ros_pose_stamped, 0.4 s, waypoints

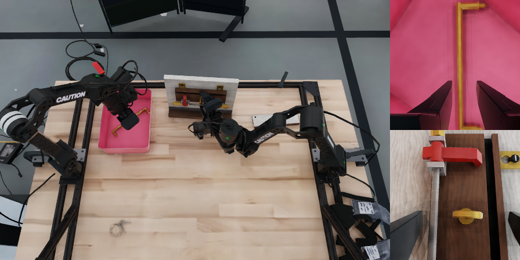R 223 -12 141, 88 47 0, 0 0 100, 79. L 207 278 58, 10 -14 -99, -77 -63 1, 21. Camera -305 10 1041, 41 0 -91, 0 -100 -1
right_pose: {position: {x: 0.2227, y: -0.0118, z: 0.1414}, orientation: {x: 0.365, y: 0.606, z: 0.605, w: 0.365}}
right_gripper: {position: 0.0793}
left_pose: {position: {x: 0.2070, y: 0.2784, z: 0.0582}, orientation: {x: 0.901, y: -0.426, z: 0.076, w: 0.041}}
left_gripper: {position: 0.0210}

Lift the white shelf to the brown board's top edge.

right_pose: {position: {x: 0.1881, y: -0.0249, z: 0.1402}, orientation: {x: 0.373, y: 0.605, z: 0.606, w: 0.357}}
right_gripper: {position: 0.0798}
left_pose: {position: {x: 0.2072, y: 0.2785, z: 0.0584}, orientation: {x: 0.901, y: -0.426, z: 0.077, w: 0.041}}
left_gripper: {position: 0.0198}
